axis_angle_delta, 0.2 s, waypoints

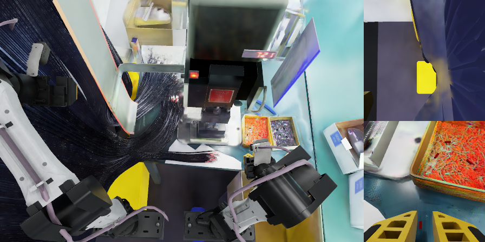R 232 -261 34, 72 15 -67, 20 -98 1, 13. L 273 295 385, 48 -1 -88, -2 -100 0, 94. Camera -26 -29 898, 41 2 -91, 3 -100 0

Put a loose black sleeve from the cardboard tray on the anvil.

right position: 0.7 -0.5 3.9; rotation: -0.88 -0.38 0.29 2.6; gripper: 1.3
left position: 0.0 0.0 0.0; rotation: 0.30 -0.79 -0.54 0.1
